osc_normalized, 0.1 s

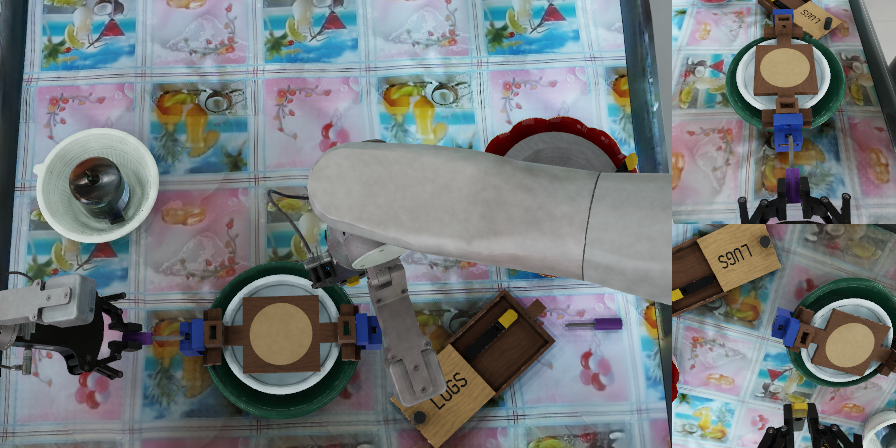R 359 1 195, 4 4 -100, -35 94 2, 13. L 317 244 102, 0 -72 -69, -100 -1 1, 13. Camera 130 21 1089, 30 -1 -95, -3 -100 0

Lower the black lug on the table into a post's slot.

[-0.032, 0.087, -0.003, -0.011, 0.103, -0.168, 1.00, 0.000, 0.000, 0.000, 0.000, 0.000, 0.000, 1.00]
